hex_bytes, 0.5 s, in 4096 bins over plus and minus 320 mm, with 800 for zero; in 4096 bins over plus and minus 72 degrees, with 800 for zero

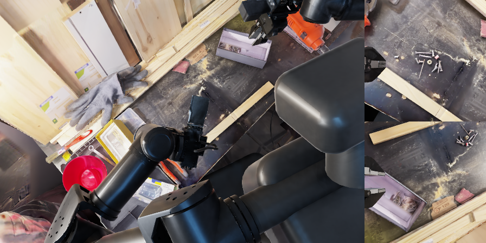R 239 811 507, -25 97 -8, -31 0 95, 20. L 32 866 181, 6 96 27, 98 0 -22, 0. Camera 956, 0 96 27, 100 0 0

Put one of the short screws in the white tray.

800800800800800800D258197A98AD8186B979ED98
